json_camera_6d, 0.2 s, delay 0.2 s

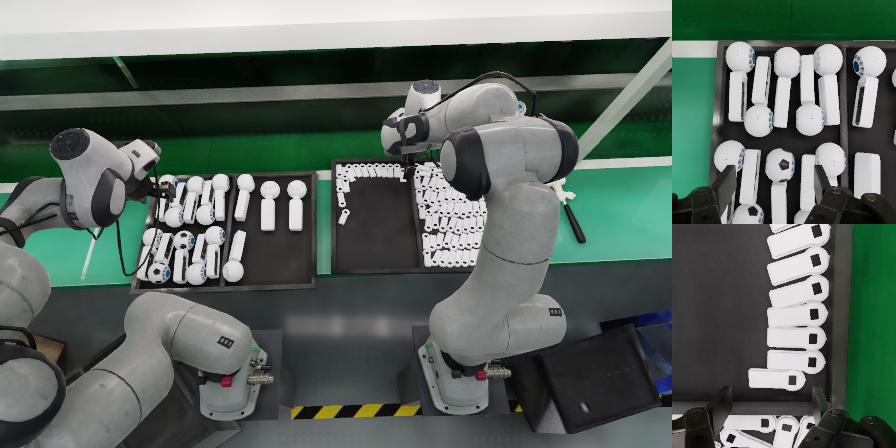R 236 -188 1294, 1 47 88, 0 -88 47, 70. L -475 -66 1018, 0 22 98, 100 -6 1, 68. Camera 1109, -2 -46 -89
{"right": {"position": [0.236, -0.188, 1.294], "rotation": [-1.000, 0.002, 0.007, 0.002, -0.884, 0.467], "gripper": 0.070}, "left": {"position": [-0.475, -0.066, 1.018], "rotation": [-0.058, -0.975, 0.215, 0.998, -0.057, 0.009], "gripper": 0.068}}

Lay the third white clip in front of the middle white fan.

{"right": {"position": [0.238, -0.184, 1.307], "rotation": [-1.000, 0.010, 0.014, -0.003, -0.886, 0.464], "gripper": 0.070}, "left": {"position": [-0.475, -0.067, 1.018], "rotation": [-0.057, -0.975, 0.216, 0.998, -0.056, 0.010], "gripper": 0.068}}
